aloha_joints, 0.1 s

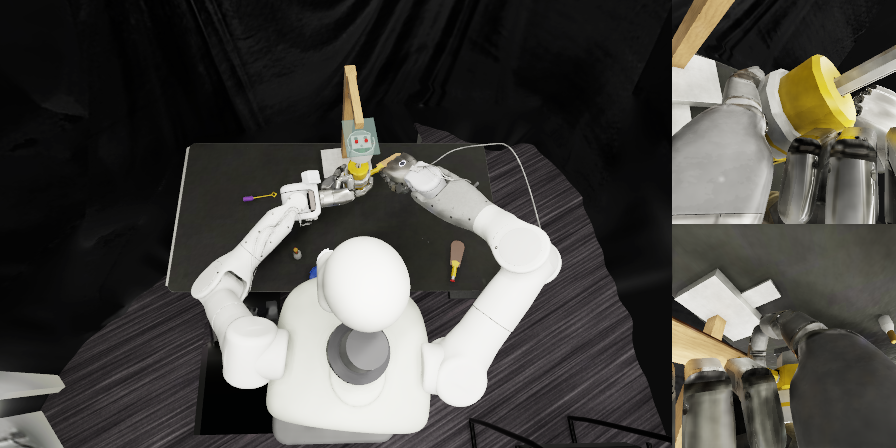R joints 119 -28 -52 86 -81 -2 1, 551 -88 211, 15 5 -99, -84 -51 -15, 0, tips -34 -97 192, -33 -100 192, -17 -80 100, 3 -81 93, 21 -87 83. L joints 35 -31 50 93 116 -39 0, 548 20 279, 93 -37 -1, -37 -93 1, 75, tips -45 63 201, -46 153 200, -13 80 100, 8 81 93, 26 87 83. Camera 1 43 1275, 35 2 -94, 9 -100 1
[0.618, -0.535, 0.877, 1.618, 2.023, -0.681, 0.005, 0.79, -0.045, 0.063, 0.201, -0.046, 0.153, 0.200, -0.013, 0.080, 0.100, 0.008, 0.081, 0.093, 0.026, 0.087, 0.083, 2.071, -0.488, -0.908, 1.501, -1.412, -0.030, 0.013, 0.00, -0.034, -0.097, 0.192, -0.033, -0.100, 0.192, -0.017, -0.080, 0.100, 0.003, -0.081, 0.093, 0.021, -0.087, 0.083]

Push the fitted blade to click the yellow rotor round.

[0.618, -0.535, 0.877, 1.618, 2.023, -0.681, 0.005, 0.32, -0.045, 0.062, 0.201, -0.046, 0.153, 0.200, -0.013, 0.080, 0.100, 0.008, 0.081, 0.093, 0.026, 0.087, 0.083, 2.051, -0.470, -0.904, 1.445, -1.421, -0.038, 0.068, 0.00, -0.034, -0.097, 0.192, -0.033, -0.101, 0.192, -0.017, -0.080, 0.100, 0.003, -0.081, 0.093, 0.021, -0.087, 0.083]
